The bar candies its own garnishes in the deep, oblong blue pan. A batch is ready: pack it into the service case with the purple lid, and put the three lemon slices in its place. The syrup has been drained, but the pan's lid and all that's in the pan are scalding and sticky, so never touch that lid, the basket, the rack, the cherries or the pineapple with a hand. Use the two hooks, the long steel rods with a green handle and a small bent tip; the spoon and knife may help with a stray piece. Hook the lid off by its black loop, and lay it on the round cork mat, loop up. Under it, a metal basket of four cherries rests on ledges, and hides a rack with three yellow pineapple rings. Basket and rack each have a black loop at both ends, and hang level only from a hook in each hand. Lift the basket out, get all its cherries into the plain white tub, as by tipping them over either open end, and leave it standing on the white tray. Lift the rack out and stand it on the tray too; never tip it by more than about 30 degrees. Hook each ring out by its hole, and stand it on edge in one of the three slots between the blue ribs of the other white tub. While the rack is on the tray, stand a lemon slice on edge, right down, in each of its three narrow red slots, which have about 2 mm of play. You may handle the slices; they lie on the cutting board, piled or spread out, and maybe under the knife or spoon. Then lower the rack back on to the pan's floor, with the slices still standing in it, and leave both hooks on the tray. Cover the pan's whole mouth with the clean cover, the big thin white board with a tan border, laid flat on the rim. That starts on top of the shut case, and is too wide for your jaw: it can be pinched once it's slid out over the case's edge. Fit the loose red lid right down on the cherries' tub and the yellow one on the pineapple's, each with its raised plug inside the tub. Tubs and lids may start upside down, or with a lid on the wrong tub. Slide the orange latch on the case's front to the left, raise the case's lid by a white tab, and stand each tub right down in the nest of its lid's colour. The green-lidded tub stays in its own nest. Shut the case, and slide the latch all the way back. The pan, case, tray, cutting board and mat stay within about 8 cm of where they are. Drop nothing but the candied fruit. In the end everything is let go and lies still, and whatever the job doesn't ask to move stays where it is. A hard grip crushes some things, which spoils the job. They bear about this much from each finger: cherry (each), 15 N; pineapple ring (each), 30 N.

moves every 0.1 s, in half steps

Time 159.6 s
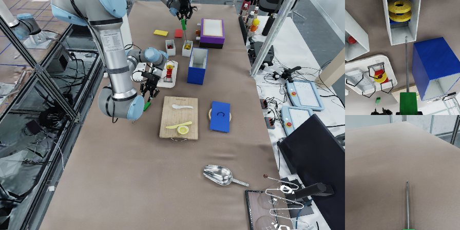C555 R454732436463564433413501549048 L522685590497558419595476479026

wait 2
L498500486
L494504450500498502490
L483508395501494506490
L465512335503490508490
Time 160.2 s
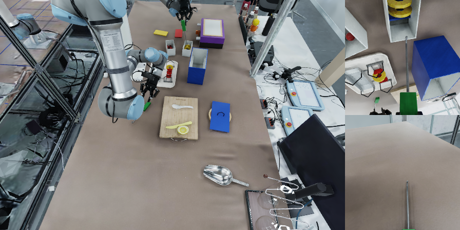C555 R454732436463564433413501549048 L522686587497559419595476480026

L442514284505488511490
L414516247508486513490
L424512298507490509490
L403508291507488509490
